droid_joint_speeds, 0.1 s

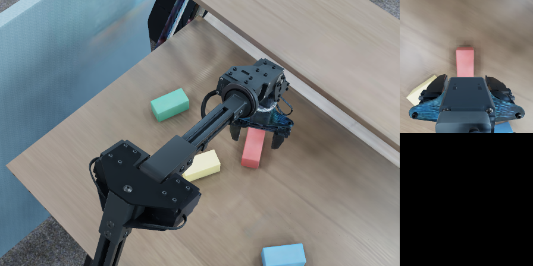R joints 10 28 -7 -1 70 -22, 387 61 79, -1 -1 -100, 52 -85 0, 53. Camera 30 -176 836, 34 35 -87, 71 -70 0

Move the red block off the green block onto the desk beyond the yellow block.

[0.00, 0.08, -0.11, 0.00, 0.05, 0.00, 0.00]
